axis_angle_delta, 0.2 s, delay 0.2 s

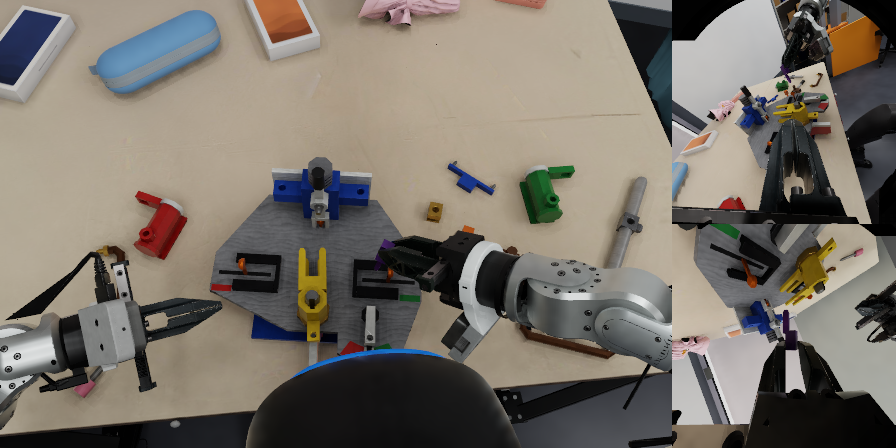R 264 -61 189, 55 69 -47, -59 72 37, 14. L 230 124 175, 22 -96 -19, -91 -14 -38, 0. Camera 37 23 696, 46 -5 -89, -11 -99 0

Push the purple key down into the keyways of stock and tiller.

right position: -1.6 4.6 0.1; rotation: -0.45 -0.53 0.72 18.6; gripper: 0.0
left position: 0.0 0.0 0.0; rotation: 0.61 0.76 -0.23 0.1
